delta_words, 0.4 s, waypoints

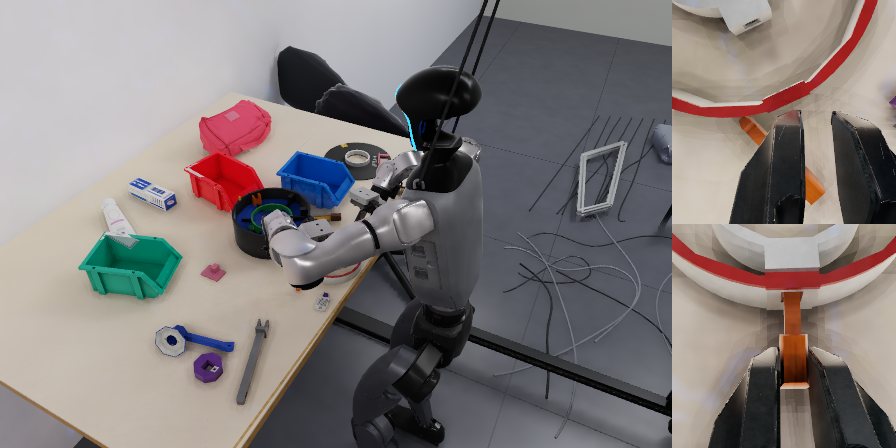R 54 863 999, -46 69 -55, -78 -2 62, 10. L -48 838 854, 39 90 19, 44 0 -90, 12. Camera 881, 0 64 77, 100 0 0

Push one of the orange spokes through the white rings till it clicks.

R right 0 close 10 L left 5 down 20 away 1 tipaway 2 ccw 19 tipright 4 close 1
